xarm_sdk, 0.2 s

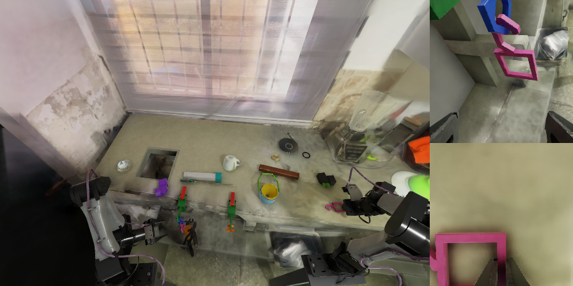R 220 -554 14, 34 -2 -94, -2 -100 1, 5. L 196 305 -94, 32 -87 -38, -94 -23 -27, 59. Camera -79 64 875, 64 -3 -77, -4 -100 0
right.set_servo_cartesian([220.0, -554.0, 14.4, 179.4, -20.0, -1.2])
right.set_gripper_position(49)
left.set_servo_cartesian([196.5, 305.4, -93.8, -144.6, -62.4, -108.5])
left.set_gripper_position(557)

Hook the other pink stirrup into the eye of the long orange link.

right.set_servo_cartesian([221.4, -553.7, 25.9, 179.7, -20.3, -1.3])
right.set_gripper_position(0)
left.set_servo_cartesian([196.4, 304.2, -81.7, -149.0, -63.2, -105.3])
left.set_gripper_position(559)
